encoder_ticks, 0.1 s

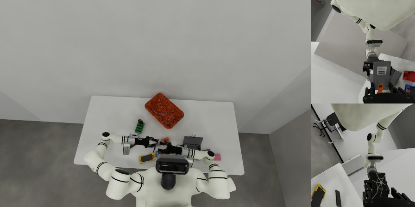R joints 2 113 -109 -68 126 76 -180, 242 29 218, 18 98 9, 47 -17 87, 54. L joints -25 -90 126 47 -149 -85 -175, 272 71 209, -3 -98 -18, -47 17 -87, 39. Camera -90 48 1405, 48 1 -87, 0 -100 -1
2074,3333,804,1269,3478,2916,-4,54,1764,1030,3480,2584,357,1084,60,39

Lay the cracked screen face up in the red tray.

2076,3336,799,1263,3476,2906,-1,54,1763,1030,3480,2585,356,1084,60,28
